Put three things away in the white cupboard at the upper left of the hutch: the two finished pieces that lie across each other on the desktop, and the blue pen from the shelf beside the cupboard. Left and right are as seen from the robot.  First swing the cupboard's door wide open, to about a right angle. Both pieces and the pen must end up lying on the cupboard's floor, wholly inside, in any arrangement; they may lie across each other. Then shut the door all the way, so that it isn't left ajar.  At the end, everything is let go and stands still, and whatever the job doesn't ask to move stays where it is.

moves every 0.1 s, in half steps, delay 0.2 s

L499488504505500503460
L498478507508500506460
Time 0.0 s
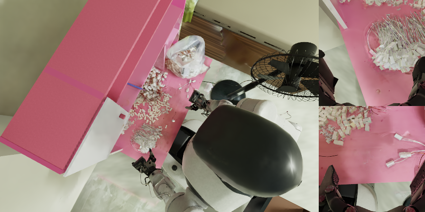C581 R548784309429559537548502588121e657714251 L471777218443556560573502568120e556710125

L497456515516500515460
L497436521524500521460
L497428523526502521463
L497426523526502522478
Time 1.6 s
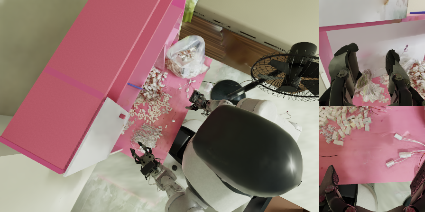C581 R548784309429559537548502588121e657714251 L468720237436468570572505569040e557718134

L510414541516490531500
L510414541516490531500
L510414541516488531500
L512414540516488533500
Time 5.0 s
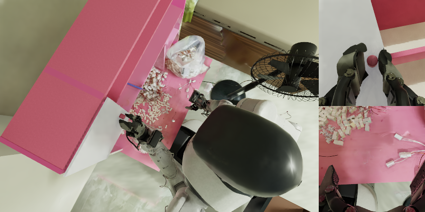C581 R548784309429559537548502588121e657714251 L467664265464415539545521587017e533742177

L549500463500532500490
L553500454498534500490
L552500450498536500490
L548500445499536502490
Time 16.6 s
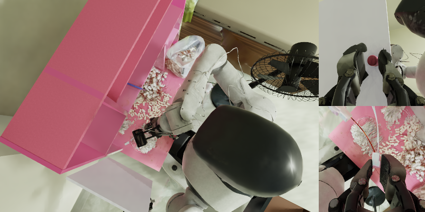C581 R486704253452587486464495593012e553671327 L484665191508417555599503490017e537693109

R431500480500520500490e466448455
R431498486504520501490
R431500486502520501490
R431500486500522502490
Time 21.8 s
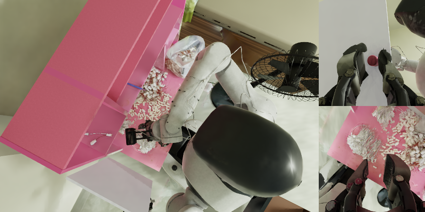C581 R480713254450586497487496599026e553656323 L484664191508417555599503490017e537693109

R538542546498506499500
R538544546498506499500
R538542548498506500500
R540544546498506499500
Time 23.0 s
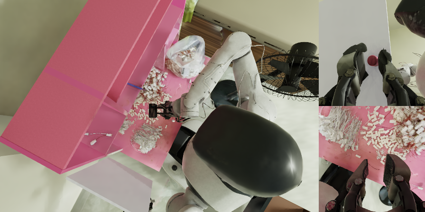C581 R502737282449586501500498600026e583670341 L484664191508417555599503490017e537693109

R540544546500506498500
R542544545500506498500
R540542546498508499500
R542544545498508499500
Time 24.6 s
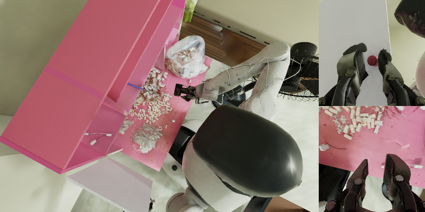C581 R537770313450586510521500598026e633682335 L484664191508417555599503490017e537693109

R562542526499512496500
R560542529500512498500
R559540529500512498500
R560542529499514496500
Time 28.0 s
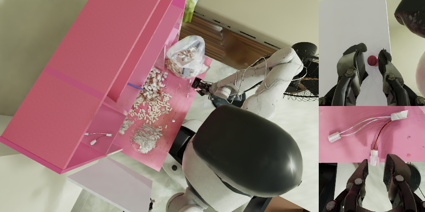C581 R568802331455586522544500590026e642682329 L484664191508417555599503490017e537693109

R500514498
R500506498500500500474
R498502499500500500474
R498502499500500500486
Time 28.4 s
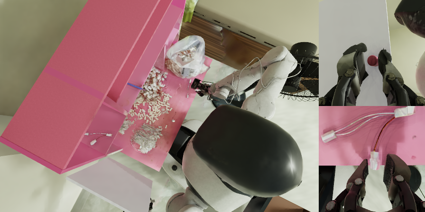C581 R568806331455587522544500590021e637684332 L484664191508417555599503490017e537693109

R497500497500500500486
R499500496500500500486
hold
hold
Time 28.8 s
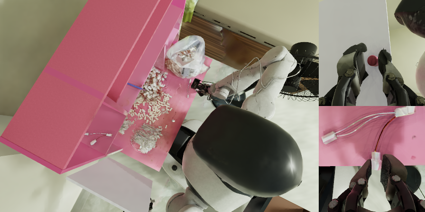C581 R568806331455586523544500590015e637684332 L484664191508417555599503490017e537693109

R498492499
R500484498
R499466502
R497454503
R493440506
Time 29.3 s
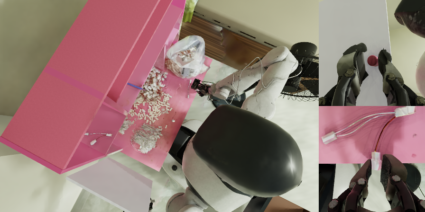C581 R569804330456587522544500590015e640683331 L484664191508417555599503490017e537693109

R493432506
R494454508
R494482508
R497496505
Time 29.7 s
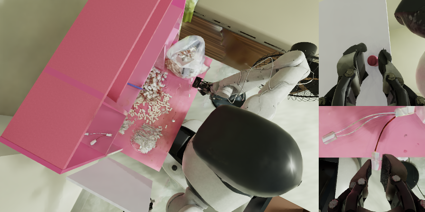C581 R568794330456587522544500590015e649680324 L484664191508417555599503490017e537693109

R499496502
R499496502
R499498502
R499498502
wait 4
R492498494500496500490
R485498489500492500490
R471496474498482500490
R458494463498476500490
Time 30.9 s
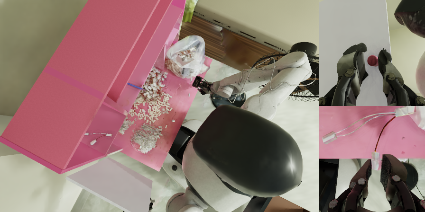C581 R567792330455587522543500590015e650679323 L484664191508417555599503490017e537693109

R448488457500472500490
R446484456500470500490
R445474462500472500490
R445466468500474500490
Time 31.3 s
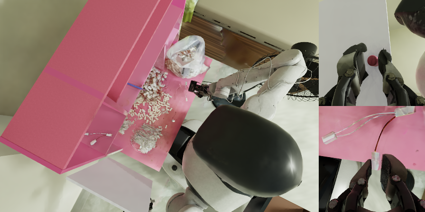C581 R559790323452587513526500596015e646681327 L484664191508417555599503490017e537693109

R442458475500476502490
R443454479500476502490
R446452480500478502490
R446452482500478502490
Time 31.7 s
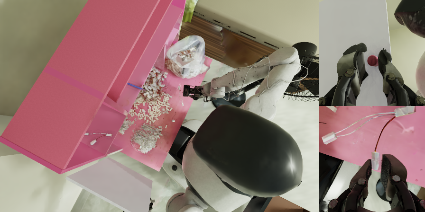C581 R549783316451587504508500600015e641682330 L484664191508417555599503490017e537693109

R446452480500478502490
R444452481500478502490
R445452478500478502490
R446452482500478502490
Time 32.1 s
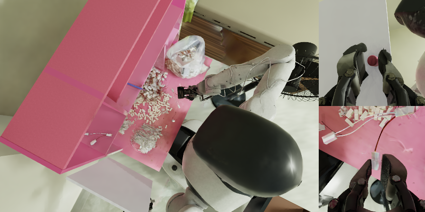C581 R538774312451587496492500600015e636681333 L484664191508417555599503490017e537693109

R448452480500478500490
R448452480502480501490
R455450474502486501490e463506515
R461450468500490500490e466508512
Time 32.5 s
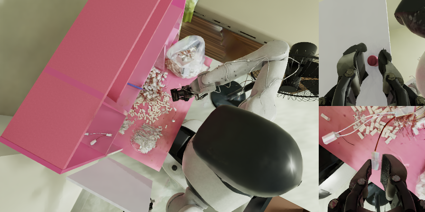C581 R528764307452587488477501597015e629681337 L484664191508417555599503490017e537693109

R467452457498494500490
R471452456500496500490
R470450454
R471448456500494502490
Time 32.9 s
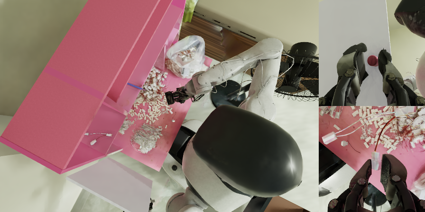C581 R521754301453587486472500596015e621681340 L484664191508417555599503490017e537693109

R470448454500494502490
R471448456
R471450456500496500490
R471450456500494500490
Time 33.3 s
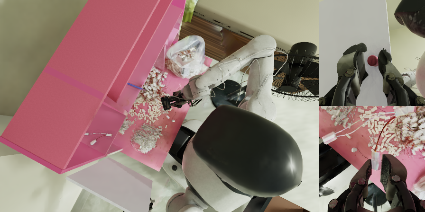C581 R515744292453587485470500595015e611678343 L484664191508417555599503490017e537693109

R469448458e441496504
R469448458e440498500
R470450454500496502490
R471452456
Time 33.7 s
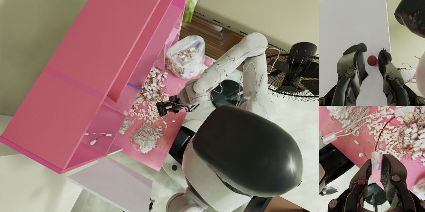C581 R510733284453587484468500595015e599676344 L484664191508417555599503490017e537693109

R471450458500496500490
R471448458
R469448458
R469448456500496502490
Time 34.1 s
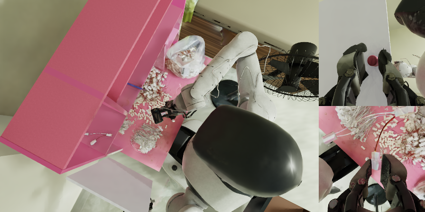C581 R504724275454587483466500594015e587672342 L484664191508417555599503490017e537693109

R471450456
R471450458
R471448458500496500490
R471448458
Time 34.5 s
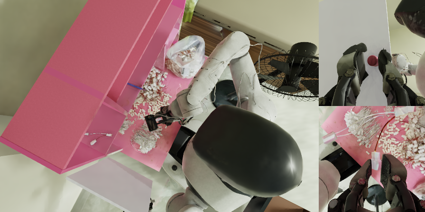C581 R498713266453587482465500594015e575667339 L484664191508417555599503490017e537693109

R465452459
R462458462500502500490
R452470473500510500490
R443482479500514500490e460460460
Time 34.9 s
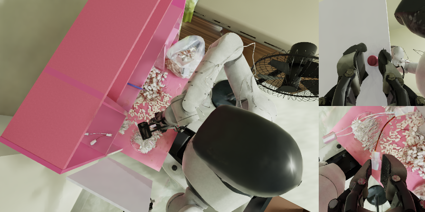C581 R492703258454587482463500593015e565660333 L484664191508417555599503490017e537693109

R435494487500518500490e461462458
R431498494502524500490
R431502494502524500490
R431502494500522500490
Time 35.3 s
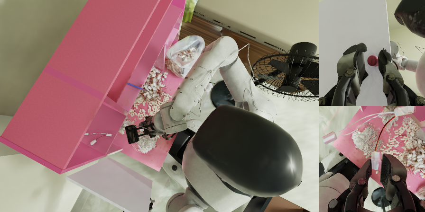C581 R480700254451586487475500597015e557654325 L484664191508417555599503490017e537693109

R430504499500520498490
R429504503500520500490
R430506507500520500490
R430506509500516498490
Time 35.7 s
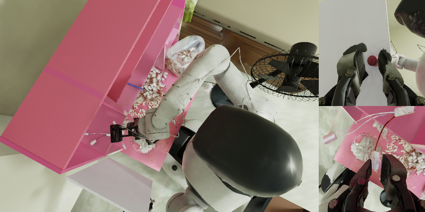C581 R466700254450586495490500600015e548652316 L484664191508417555599503490017e537693109

R431508511500516498490
R431510513502516500490
R433510512502516500490e470498445
R433508512500516498490
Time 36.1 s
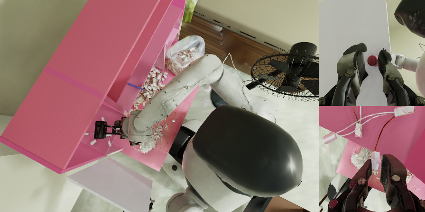C581 R451700256450586501502500600015e541652307 L484664191508417555599503490017e537693109

R433506512500516500490
R435510512500516500490
R450522508500512498490
R463530507500512498490
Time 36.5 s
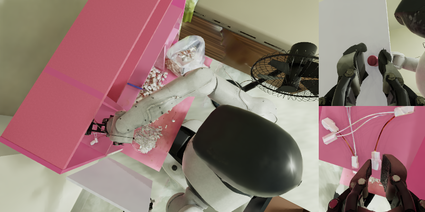C581 R437701259450586507513500599015e535653296 L484664191508417555599503490017e537693109

R478532503500508500490
R491532498
R498522499
R501514498
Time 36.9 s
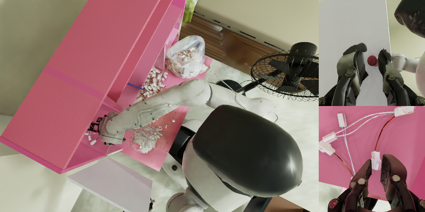C581 R430706260450586510520500598015e532657288 L484664191508417555599503490017e537693109

R500508498501500498514
R502506500501500498512
R501504498500500500509
hold
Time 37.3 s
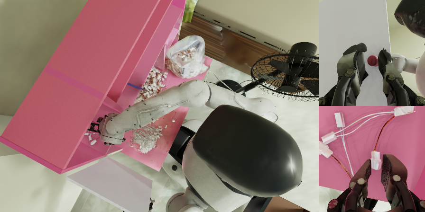C581 R430708260451587510520500598021e531658288 L484664191508417555599503490017e537693109

hold
hold
R502492500
R502482500
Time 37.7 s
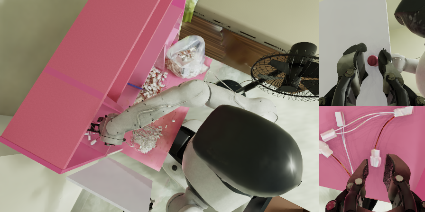C581 R430708260451586510520500598026e532658288 L484664191508417555599503490017e537693109

R504462499
R506446499
R501462498
R500486498
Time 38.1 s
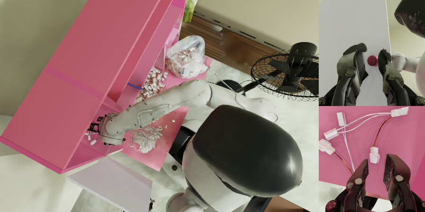C581 R431703260451587510520500598026e532656287 L484664191508417555599503490017e537693109

R501500496
hold
R509500496500498500492
R519500493500496500492
R539498492500494500495
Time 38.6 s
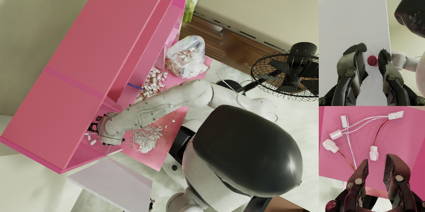C581 R431700260451587510520500598024e533654288 L484664191508417555599503490017e537693109

R555496489500492500500
R562496485500488500500
R565496486500488500500
R567498486500488500500
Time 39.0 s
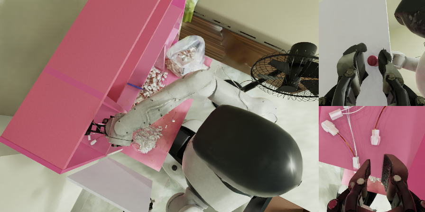C581 R440700258451587508516500599018e536652296 L484664191508417555599503490017e537693109

R567498486500488502500
R567498486500488502500
R567496486500488500500
R567496486500488500500
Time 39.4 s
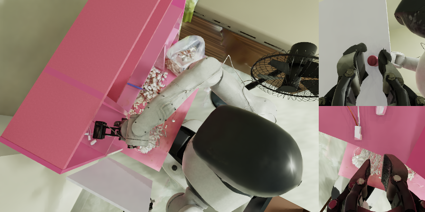C581 R454701255450587504508500600018e541651306 L484664191508417555599503490017e537693109

R567496486500488500500
R563500495500492500500
R557502507500494500500
R546506528500502498500e537488534
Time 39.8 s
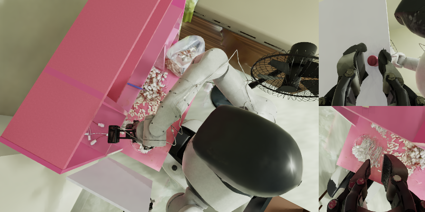C581 R467700252451587500500500600018e547650314 L484664191508417555599503490017e537693109

R538508546499508496500e542478531
R530510563501512496500
R528512565501512496500
R526512566501512496500
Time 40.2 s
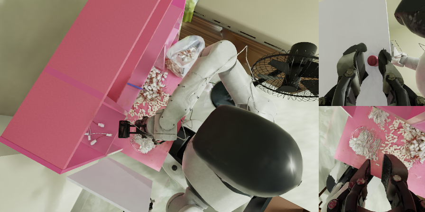C581 R477702258453588500502501600018e554647320 L484664191508417555599503490017e537693109

R528512563499514494500
R530514563499514494500
R528512565501512496500
R530512563501512494500
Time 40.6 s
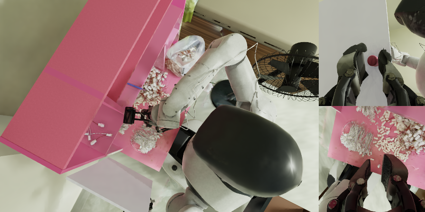C581 R483705271457590503511501599018e563646326 L484664191508417555599503490017e537693109

R530512563501514494500
R526512564501514496500
R524514564499514496500e545488514
R516508539499508496500e530482503
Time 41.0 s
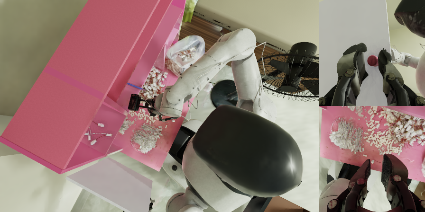C581 R488707284461592507520500598018e571646331 L484664191508417555599503490017e537693109

R505504538502510500500
R500506541500512500500
R500508543500514498500
R500504527500508500500e509484496
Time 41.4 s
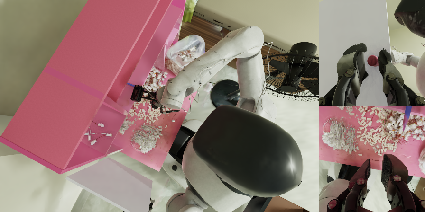C581 R491709292463593510527500596018e577644332 L484664191508417555599503490017e537693109

R496502519500506500500e506480492
R491500523502506500500
R490502519502506500500
R491502514
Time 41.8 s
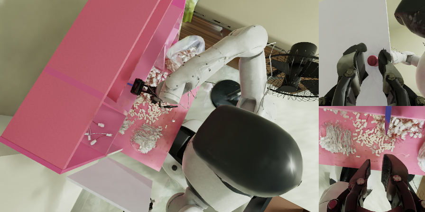C581 R490710298465593512533501594018e579643332 L484664191508417555599503490017e537693109

R493502512500504500500
R495502512e503478489
R492502510e501474485
R489498513
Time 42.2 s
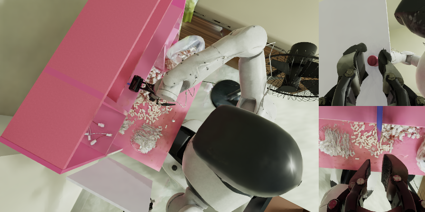C581 R489710301465593512536501593018e578642332 L484664191508417555599503490017e537693109

R492498508502502501500
R497500503
Re500488492
Re500488492
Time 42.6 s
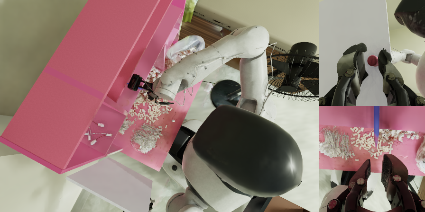C581 R487710302465593513537500593018e578640330 L484664191508417555599503490017e537693109

hold
hold
hold
hold
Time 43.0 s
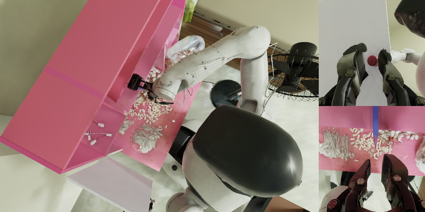C581 R487710302465593514537500593018e578638329 L484664191508417555599503490017e537693109

R488500503
R479500507
R470502513500500502500
R466504514
R464504515e479486482
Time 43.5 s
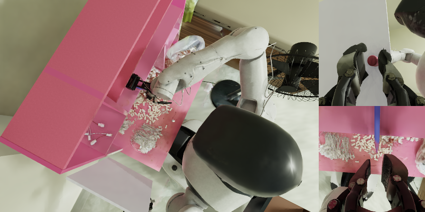C581 R484710303464592514536500593018e576638328 L484664191508417555599503490017e537693109

R464502515500500502500e481484480
R463498519
R465500517503500503500
R470504513
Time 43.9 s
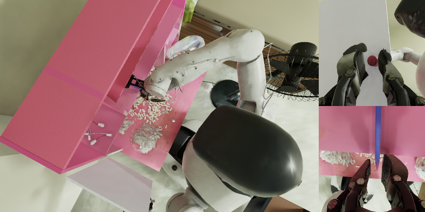C581 R477711306463592514536500593018e572637326 L484664191508417555599503490017e537693109

R476506512
R483506508
R493508504
R498506500500500500482e498490492
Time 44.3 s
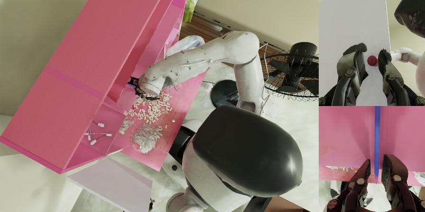C581 R471711308462591515536500593018e568637324 L484664191508417555599503490017e537693109

R499502502500500500482e500490492
R501500504500500500494
R500500502500500500494
R500500502500500500494
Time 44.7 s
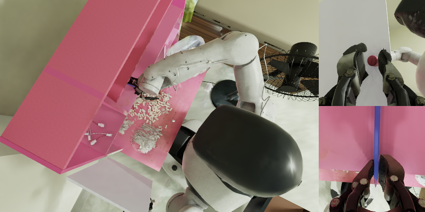C581 R471712308462591515536500593007e568637324 L484664191508417555599503490017e537693109

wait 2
R500498500
R500496500
R509494496487500505494
R517494494476500510494
R525496492474500511494
R528500487477500508494e546516530
R520500491485500506494e531508517
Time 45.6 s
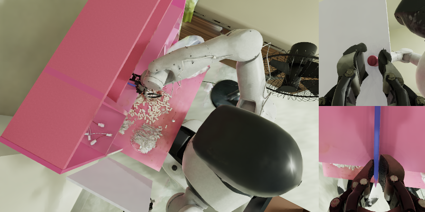C581 R473711308458591505536512593007e573639328 L484664191508417555599503490017e537693109

R516498496
R515496494
R515496492
R511496495
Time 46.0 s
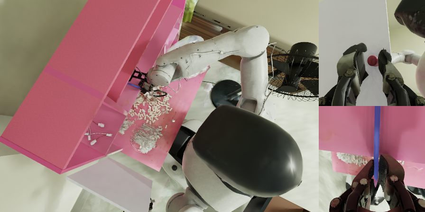C581 R477711306455589496535521591007e579641331 L484664191508417555599503490017e537693109

R509496496
R509496496
R509496496
R505496497
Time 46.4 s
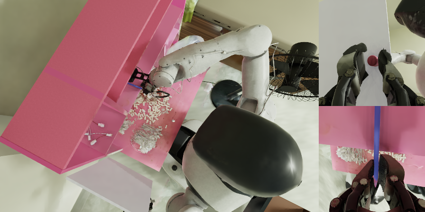C581 R480711305455589497535521591007e581640332 L484664191508417555599503490017e537693109

R501494498
R498494500e501488494
R498496500e501488494
hold
